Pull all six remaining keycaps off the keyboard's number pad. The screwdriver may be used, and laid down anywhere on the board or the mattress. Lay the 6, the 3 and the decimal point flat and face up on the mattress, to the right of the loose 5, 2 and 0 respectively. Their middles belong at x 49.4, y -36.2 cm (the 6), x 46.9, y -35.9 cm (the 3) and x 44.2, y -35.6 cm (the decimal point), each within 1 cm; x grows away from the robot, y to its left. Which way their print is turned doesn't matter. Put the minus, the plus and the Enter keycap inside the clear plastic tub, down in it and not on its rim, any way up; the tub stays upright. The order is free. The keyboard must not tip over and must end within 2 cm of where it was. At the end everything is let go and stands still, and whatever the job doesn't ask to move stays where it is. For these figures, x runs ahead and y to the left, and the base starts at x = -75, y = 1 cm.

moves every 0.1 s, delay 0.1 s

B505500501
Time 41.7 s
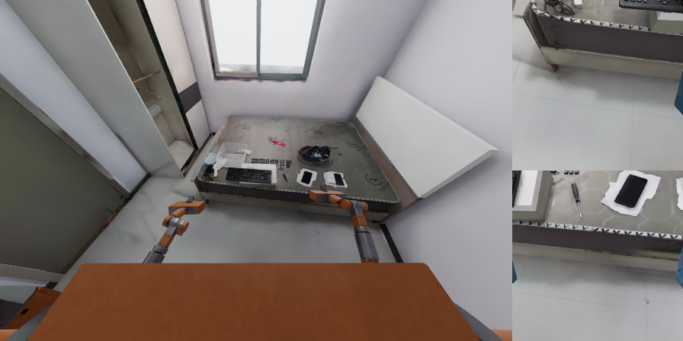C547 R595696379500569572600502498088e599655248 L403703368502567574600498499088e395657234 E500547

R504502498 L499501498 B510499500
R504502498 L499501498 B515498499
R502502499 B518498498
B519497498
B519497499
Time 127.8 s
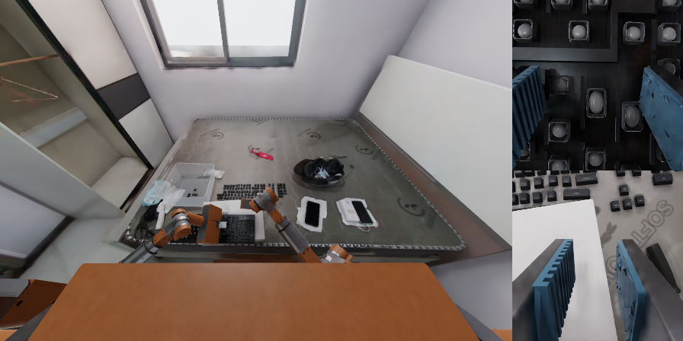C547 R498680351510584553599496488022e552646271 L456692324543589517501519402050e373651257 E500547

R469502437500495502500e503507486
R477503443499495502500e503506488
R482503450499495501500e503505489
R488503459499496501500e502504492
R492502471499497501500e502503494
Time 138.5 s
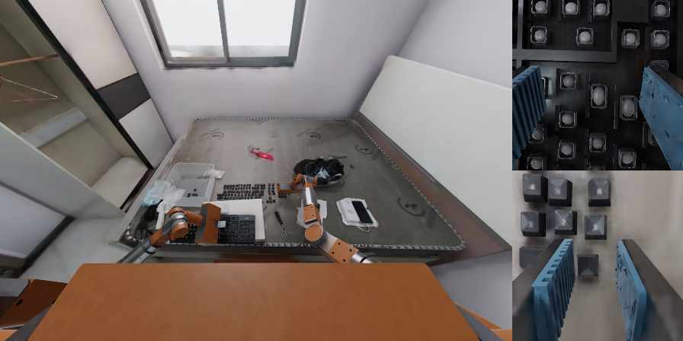C547 R548713394498594534600501504022e544628292 L455686323542589518501519402050e373651258 E500547

R499491499 L501492499
R500491496 L501494500
R501490493 L500493501
R500490492 L500492502
R500490492 L500493502
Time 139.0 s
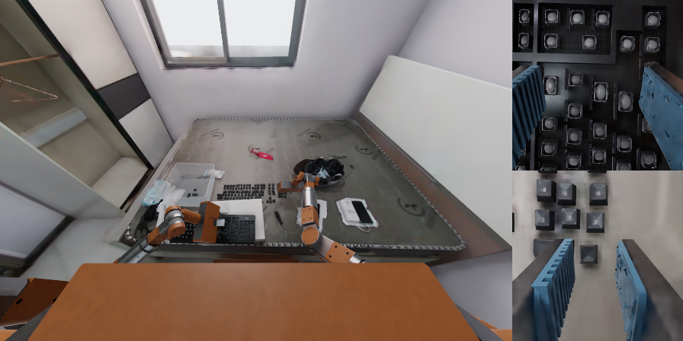C547 R548708392498594534600501504022e541628290 L455683323542589517501519402050e373650260 E500547

R500489492e498507490 L500493502
R500489492e499508490 L500492502
R500490492 L500492502
R500492494 L500494501
R500496497 L500498501
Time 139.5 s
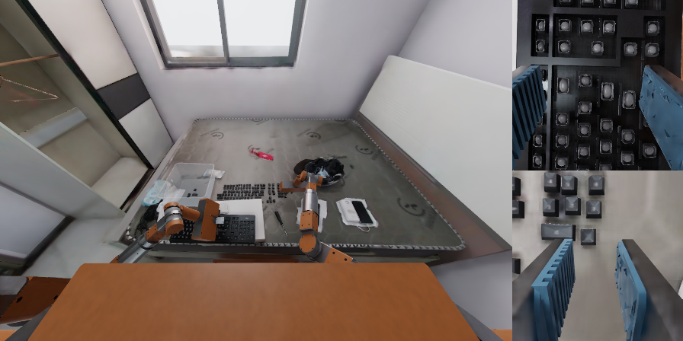C547 R548702388498594534600500504022e538630286 L455679324542589517501519402050e374650263 E500547

hold
hold
hold
hold
hold
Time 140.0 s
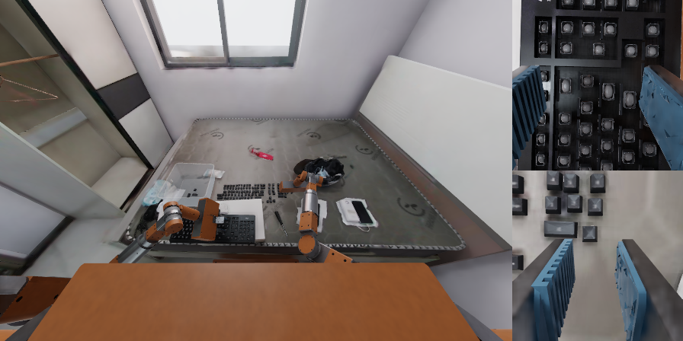C547 R548701387498594534600501504022e538630285 L455678324542589518501519402050e374650263 E500547

hold
hold
hold
hold
hold
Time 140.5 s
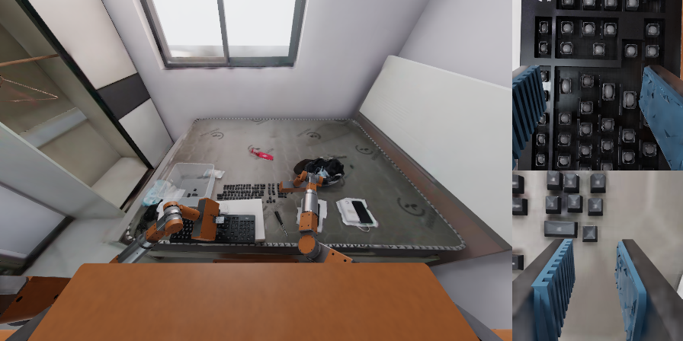C547 R548701387498594534600501504022e538630285 L455678324542589518501519402050e374650263 E500547

hold
hold
hold
hold
hold
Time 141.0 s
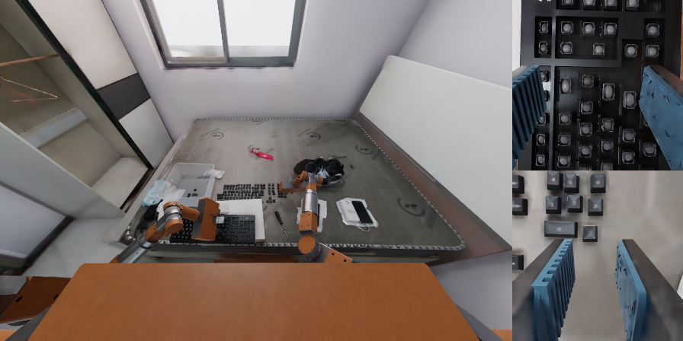C547 R548701387498594534600501504022e538630285 L455678324542589518501519402050e374650263 E500547

done
